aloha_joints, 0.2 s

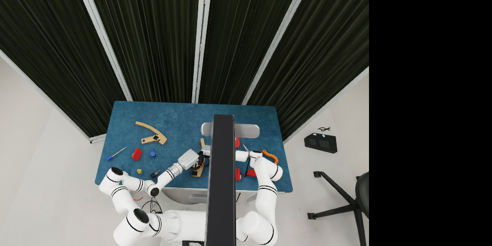R joints 65 -92 -16 -46 -116 71 75, 343 -40 119, -65 46 -61, 49 86 12, 42, tips -9 71 133, -8 134 140, -15 90 84, -33 89 79, -52 94 76. L joints -43 -97 -9 -100 76 57 23, 326 -36 155, -7 -67 -74, 78 -50 38, 21, tips -7 70 134, -5 115 141, 5 84 87, 23 85 82, 42 91 79. Camera -11 51 1268, 48 1 -88, 4 -100 1
[-0.745, -1.699, -0.164, -1.749, 1.332, 0.988, 0.406, 0.21, -0.007, 0.070, 0.134, -0.005, 0.115, 0.141, 0.005, 0.084, 0.087, 0.023, 0.085, 0.082, 0.042, 0.091, 0.079, 1.134, -1.610, -0.280, -0.811, -2.020, 1.242, 1.306, 0.40, -0.009, 0.071, 0.133, -0.008, 0.134, 0.140, -0.015, 0.090, 0.084, -0.033, 0.089, 0.079, -0.052, 0.094, 0.076]

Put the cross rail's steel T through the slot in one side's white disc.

[-0.745, -1.699, -0.164, -1.749, 1.332, 0.988, 0.406, 0.00, -0.007, 0.070, 0.134, -0.005, 0.115, 0.141, 0.006, 0.084, 0.087, 0.023, 0.085, 0.082, 0.042, 0.091, 0.079, 1.140, -1.601, -0.290, -0.736, -2.033, 1.283, 1.383, 0.47, -0.009, 0.071, 0.133, -0.008, 0.133, 0.140, -0.015, 0.090, 0.084, -0.033, 0.089, 0.079, -0.052, 0.094, 0.076]
